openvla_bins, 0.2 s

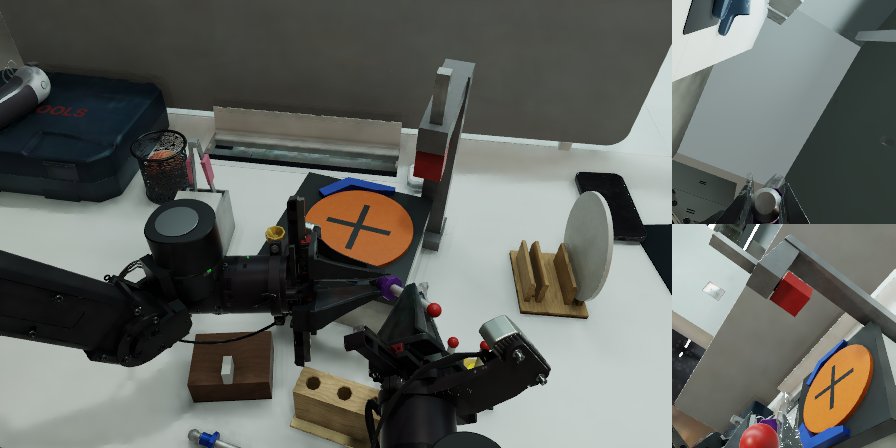R 70 70 473, 8 -76 64, 58 56 59, 9. L 40 56 514, 100 -2 -1, -2 -95 -30, 13. Camera 606, 0 -72 -70

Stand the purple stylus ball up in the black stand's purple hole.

128 128 128 128 128 128 0 128 128 128 128 128 128 92
